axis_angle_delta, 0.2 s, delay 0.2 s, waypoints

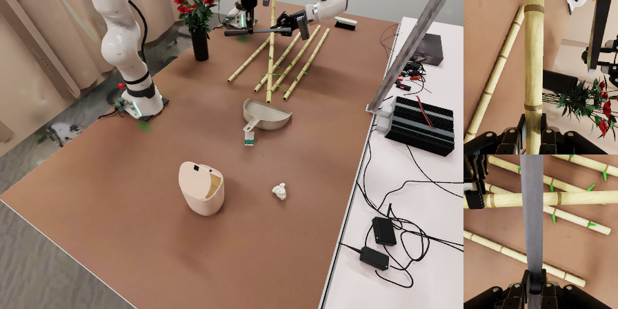R 306 -17 238, 5 12 -99, 36 -93 -9, 17. L 375 110 203, -86 -29 -42, -32 -33 89, 20. Camera 817 -1084 770, -32 52 -79, 87 49 -3

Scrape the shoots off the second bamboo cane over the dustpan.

right position: 0.1 1.6 -0.9; rotation: -0.13 -0.85 0.51 1.3; gripper: 0.0
left position: 0.0 -0.9 2.2; rotation: -0.88 0.48 -0.02 4.1; gripper: 0.0
